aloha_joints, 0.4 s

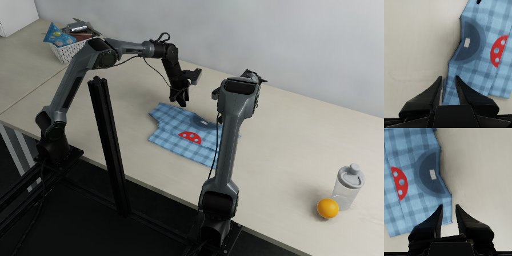R joints 6 122 -85 21 52 -73, 411 -143 47, 7 29 -95, 96 -28 -2, 29. L joints -24 131 -102 -19 58 63, 426 53 55, 5 -28 -96, -98 -22 1, 29. Camera -550 -531 955, 64 36 -67, 49 -87 0
[-0.426, 2.294, -1.775, -0.324, 1.004, 1.099, 0.28, 0.103, 2.125, -1.477, 0.366, 0.902, -1.278, 0.29]

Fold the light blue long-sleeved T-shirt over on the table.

[-0.432, 2.312, -1.776, -0.341, 0.994, 1.117, 0.28, 0.103, 2.126, -1.477, 0.367, 0.902, -1.279, 0.28]
